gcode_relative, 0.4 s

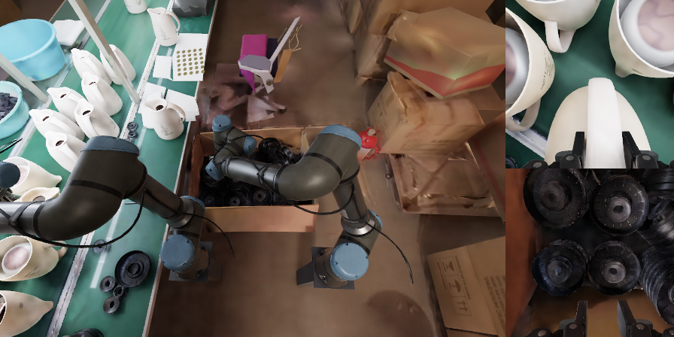R 435 196 37, -11 5 -99, 8 -99 -6, 30. L 130 916 248, -9 17 -98, 82 57 3, 35. Camera -120 22 1088, 47 3 -88, 5 -100 -1

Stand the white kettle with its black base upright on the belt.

T1 G91 G1 X-28.0 Y17.8 Z-93.0 A-2.0 B1.8 C-2.8 S29.7
T2 G91 G1 X-15.2 Y19.0 Z-24.3 A-4.4 B-3.1 C0.1 S0.3
